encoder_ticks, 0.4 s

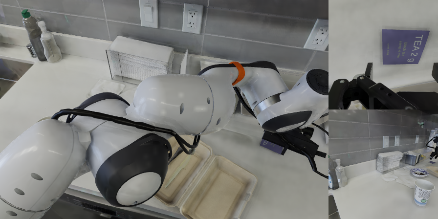R joints -40 55 -12 -61 24 128 -46, 597 -585 44, 27 -6 -96, 23 97 0, 89. Camera 26 -351 735, 63 19 -76, 28 -96 0
1596,2675,1916,1354,2326,3509,1527,89

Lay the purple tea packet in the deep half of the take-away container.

1597,2676,1918,1357,2323,3508,1536,89
